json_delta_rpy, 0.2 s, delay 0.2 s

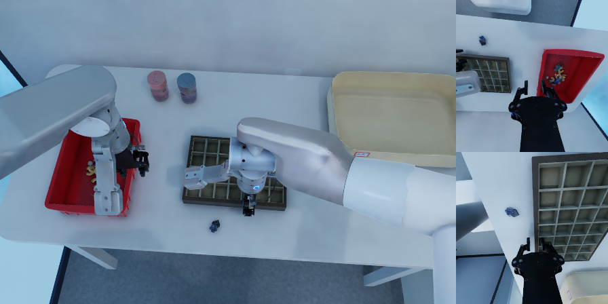R 404 14 33, -1 -1 -100, 100 2 -1, 29. L 418 269 142, 0 0 -100, -12 99 0, 34. Camera 122 37 862, 45 4 -89, 9 -100 0

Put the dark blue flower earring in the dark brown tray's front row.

{"right": {"position": {"x": -1.3, "y": -16.5, "z": 15.3}, "rotation": {"roll": 0.0, "pitch": 0.1, "yaw": -0.2}}, "left": {"position": {"x": -4.7, "y": -12.8, "z": -6.4}, "rotation": {"roll": 0.0, "pitch": -0.2, "yaw": -2.3}, "grip": 0.48}}
